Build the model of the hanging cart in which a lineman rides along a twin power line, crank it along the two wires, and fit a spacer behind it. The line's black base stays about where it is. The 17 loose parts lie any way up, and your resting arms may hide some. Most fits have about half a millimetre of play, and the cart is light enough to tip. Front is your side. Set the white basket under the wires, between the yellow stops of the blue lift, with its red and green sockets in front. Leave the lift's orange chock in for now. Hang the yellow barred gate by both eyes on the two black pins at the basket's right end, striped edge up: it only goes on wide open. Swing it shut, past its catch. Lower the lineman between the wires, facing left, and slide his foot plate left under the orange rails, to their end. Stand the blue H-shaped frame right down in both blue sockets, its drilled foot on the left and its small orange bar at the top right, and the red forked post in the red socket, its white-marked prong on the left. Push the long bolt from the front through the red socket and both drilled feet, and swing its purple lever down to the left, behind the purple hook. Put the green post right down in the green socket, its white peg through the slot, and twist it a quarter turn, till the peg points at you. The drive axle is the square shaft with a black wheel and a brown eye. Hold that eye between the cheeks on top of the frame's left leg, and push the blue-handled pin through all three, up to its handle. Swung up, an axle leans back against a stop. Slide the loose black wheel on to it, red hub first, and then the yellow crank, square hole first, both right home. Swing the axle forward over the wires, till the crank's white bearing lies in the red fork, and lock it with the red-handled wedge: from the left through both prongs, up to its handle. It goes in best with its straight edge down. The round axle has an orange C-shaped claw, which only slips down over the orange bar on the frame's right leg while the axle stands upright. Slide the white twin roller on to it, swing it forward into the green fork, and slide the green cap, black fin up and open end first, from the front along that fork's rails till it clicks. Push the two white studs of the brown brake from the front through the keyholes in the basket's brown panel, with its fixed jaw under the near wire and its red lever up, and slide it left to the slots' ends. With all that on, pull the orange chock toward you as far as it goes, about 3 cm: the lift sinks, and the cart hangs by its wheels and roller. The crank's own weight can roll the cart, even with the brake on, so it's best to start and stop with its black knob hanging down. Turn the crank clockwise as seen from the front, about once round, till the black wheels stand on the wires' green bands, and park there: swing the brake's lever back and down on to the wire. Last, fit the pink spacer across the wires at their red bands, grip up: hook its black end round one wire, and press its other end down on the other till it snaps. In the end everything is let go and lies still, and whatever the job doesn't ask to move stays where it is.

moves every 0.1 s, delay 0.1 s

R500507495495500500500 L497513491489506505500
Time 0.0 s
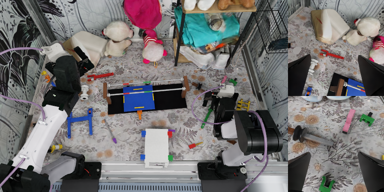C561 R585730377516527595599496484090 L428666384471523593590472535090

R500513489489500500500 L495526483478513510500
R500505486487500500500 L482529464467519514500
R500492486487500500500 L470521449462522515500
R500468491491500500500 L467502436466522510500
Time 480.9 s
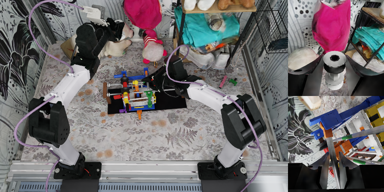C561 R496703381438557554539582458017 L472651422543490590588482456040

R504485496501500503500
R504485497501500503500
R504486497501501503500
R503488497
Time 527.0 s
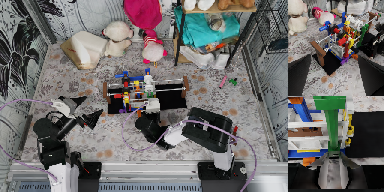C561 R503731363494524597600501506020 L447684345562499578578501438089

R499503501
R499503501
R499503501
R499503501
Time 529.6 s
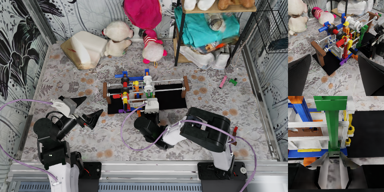C561 R502732363495525597600501505020 L447684345562499578578501438089

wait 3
R501500501500500501515
R501500501500500501515
R501500501500500501514
R505500501
R507499501501502497500
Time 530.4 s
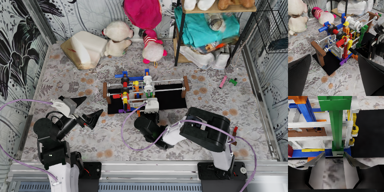C561 R500733363492525596600504507034 L447684345562499578578501438089

R507499500501502497500
R506500500501502497500
R507499498501502497500 L502502502501502503500
R508499495500502496500 L504505504501504506500
R510498489500502495500 L508511511499509510482
R512496484499502493500 L511515517498512513482
R515493479499503493500 L514516521497517513460
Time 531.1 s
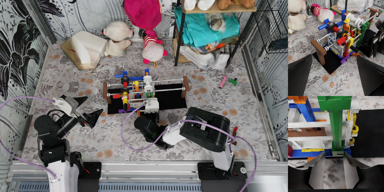C561 R500733362492525596600504508034 L448687347565504576576502435079

R516488476499504493500 L515516523498519513460
R528487472499504494500 L516513522501520512460
R540490470499505494500 L517510521502521511460
R562497471496504492500 L517507519504521509469
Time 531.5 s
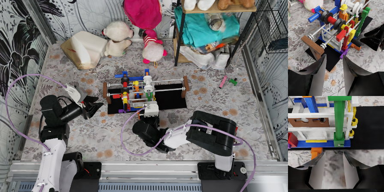C561 R503730354491528596600503509034 L452697355576521562563498423016

R575502474494504492500 L515507518503520507484
R582504481491502492500 L514505512502517505500
R581506485489500493500 L514505507499515502500
R577509492488498493500 L512503502499511501500
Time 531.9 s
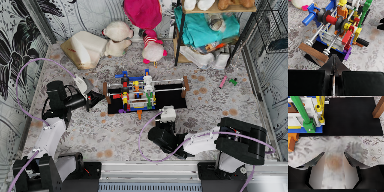C561 R520729348492533594600501508034 L454700362582526551553500415000

R572513493488495491500 L510500499499509500500
R566516495489493490500 L508499496500507500500
R561517496489491489500 L507496495501506499500
R554515498491491491500 L507496495501505499500
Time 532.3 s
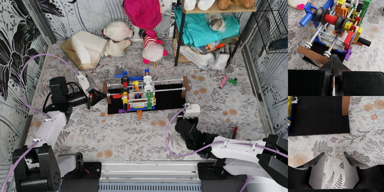C561 R543728349493539592600505505034 L455701363584528547549499413000

R548513500492490492500 L507496495501505499500
R541514501493489493507 L507496495501505499500
R537515501493489493507 L506497495500504499500
R532513504495488494509 L504498497500503499500
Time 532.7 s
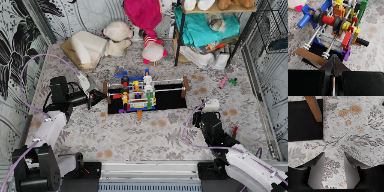C561 R561726354495539592600506503038 L456701363585527545547500412000

R529507507498488495500 L502499498
R531503511500488496506
R533497517504489496500
R538495522505490496506
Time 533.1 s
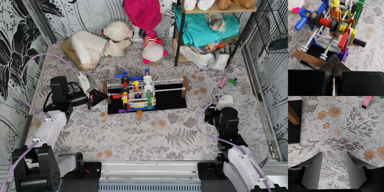C561 R576728357497542591600503502046 L457700362586526543545499411000

R542490528507491496500
R547483536509492496507
R551477543511494496505
R556475551513495494507
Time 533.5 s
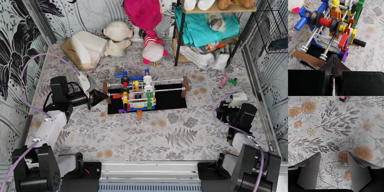C561 R593733361498548588600506499053 L457700362586526543545499411000

R560479553512498493500
R555486559511498493500
R549489562511499494500
R527491562509498495500
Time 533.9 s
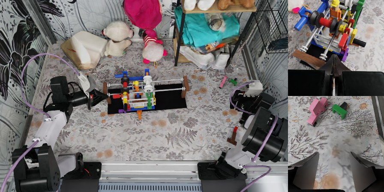C561 R611732376501542591600505497058 L457700362586526543545499411000

R510493557507498496500
R495492542505498497500
R488492531503498498500
R493493517
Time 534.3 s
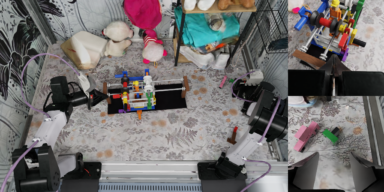C561 R615733392499538593600502500058 L457700362586526543545499411000

R500494510
R503495507
R503495506
R502495506
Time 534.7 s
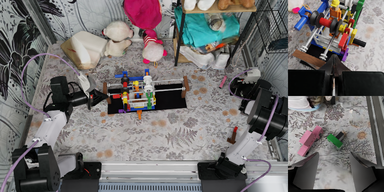C561 R613733394499537593600502501058 L457700362586526543545499411000

R502495506
R502496505
R500498503
hold
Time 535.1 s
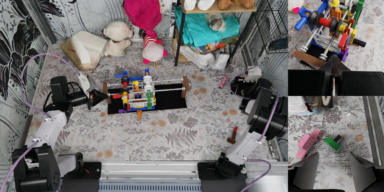C561 R614731395500536593600501499058 L457700362586526543545499411000

hold
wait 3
R499502501500499500500 L500500501
R499503503500497500500 L501500501
R500506508500495500500 L503500501
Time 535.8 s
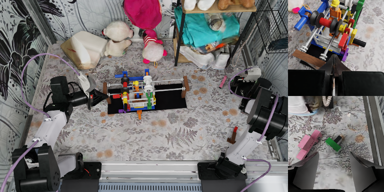C561 R614732395500536593600501499058 L457700362586527543545499411000

R500508512501493500500 L505499501
R498509515501492500495 L505499501
R496510516501491499495 L505499502
R495508516502493498500 L505499502
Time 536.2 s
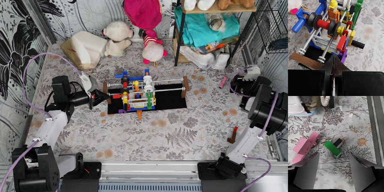C561 R615735399496538593600503503056 L458700362587527542544499410000

R497506517502495498500 L505500501
R495505514502496498500 L505500501
R496504513502496498500 L505501501
R498501509502497498500 L505502500
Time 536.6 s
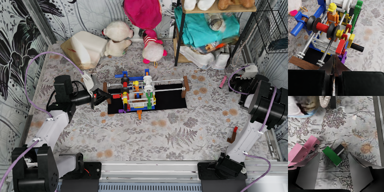C561 R614739403493538592600503506054 L461700362587527542544499410000

R499500507502498498500 L505502500
R499499503502498498500 L504503500
R498499502 L504503499
L504504499
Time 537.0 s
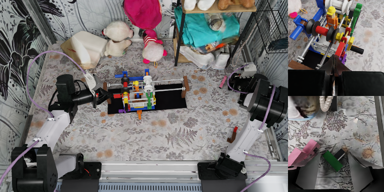C561 R614739405493537593600503507054 L463699363587526542543500410000

L505505498
L504505498
L502506498
R499499500501498499460 L500507497
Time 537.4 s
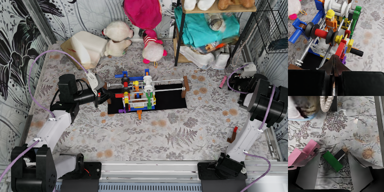C561 R614739406493537593600503507054 L464698363587526542544500410000

R499499500500499499460 L499507496
R499500500500499499460 L499507496
R499500499500499499462 L499507496
R499500499500499500462 L500506496
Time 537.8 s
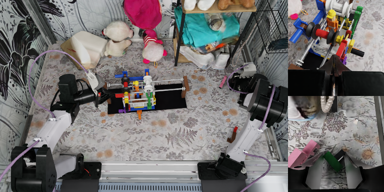C561 R614739406492536593600501508039 L464699364586526543545501411000

R499500499500499500462 L500505496
L500501498
L500498500
L500497500
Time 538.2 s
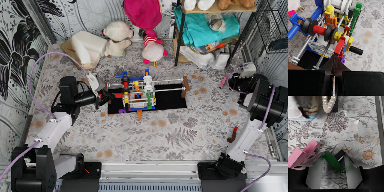C561 R613739406492536593600501509039 L464701362586527543545499411000

hold
hold
hold
hold
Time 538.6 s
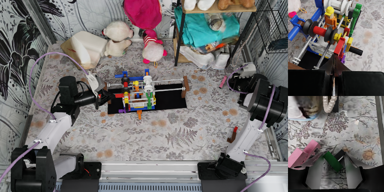C561 R613739406491536593600501509039 L464700362586527543545499411000

R501499498499500501490 L497500500501501500500
R501498497498500501490 L495500500
R501493494497500502490 L490501498501502500500
R500487491495500502490 L487501495501504500500
R501476490496500502490 L480501495500502499500
R503466491497500501490 L477499495499501499500
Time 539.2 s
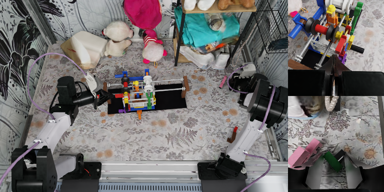C561 R612739405490538592599503510039 L462700362586527544545501411000

R502458492502498500490 L479493491498495497500
R500456493504496499490 L482487486498491495500
R492467490504492499490 L486480481500487493514
R486480485503490499490 L487482478499484492508
